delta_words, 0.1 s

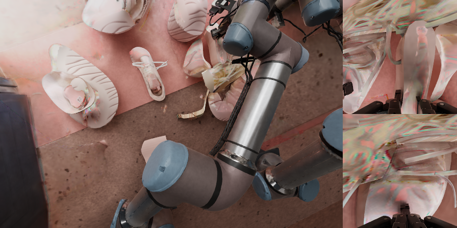R 419 673 315, -32 91 -26, -90 -38 -23, 0. L 291 615 265, 6 100 1, -95 6 -31, 22. Camera 795, 12 98 -12, 99 -12 0

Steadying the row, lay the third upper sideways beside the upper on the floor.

R right 1 down 2 near 1 tipaway 0 L left 2 up 75 away 1 tipaway 0 close 22
